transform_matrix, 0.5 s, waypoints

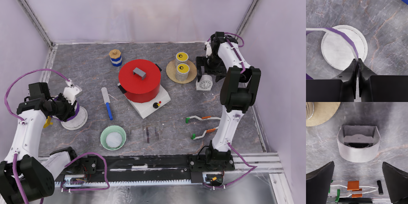R 408 -338 96, 16 1 -99, -4 -100 -2, 87. L 219 316 114, 47 -34 -82, -64 -77 -5, 3. Camera -150 -31 903, 47 -2 -88, -2 -100 1
right matrix: 0.987 -0.043 0.157 0.408 -0.045 -0.999 0.012 -0.338 0.157 -0.019 -0.987 0.096; gripper: 0.087
left matrix: 0.608 -0.641 0.469 0.219 -0.548 -0.766 -0.336 0.316 0.575 -0.052 -0.817 0.114; gripper: 0.003

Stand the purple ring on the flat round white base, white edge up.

right matrix: 0.987 -0.043 0.158 0.408 -0.045 -0.999 0.012 -0.338 0.157 -0.019 -0.987 0.096
left matrix: 0.628 -0.655 0.420 0.211 -0.535 -0.756 -0.378 0.311 0.565 0.013 -0.825 0.097; gripper: 0.000
